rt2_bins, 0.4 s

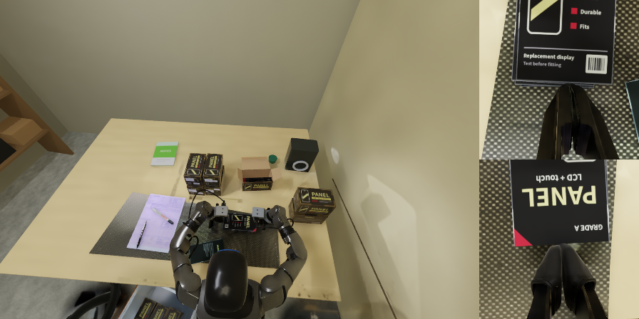R 325 -122 49, 1 51 -86, 100 -9 -4, 0. L 330 64 49, -3 -51 -86, -100 1 3, 0. Camera -72 -17 1042, 64 0 -77, 2 -100 2

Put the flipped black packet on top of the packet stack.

0 135 128 122 127 128 129 255 135 128 122 128 128 129 255
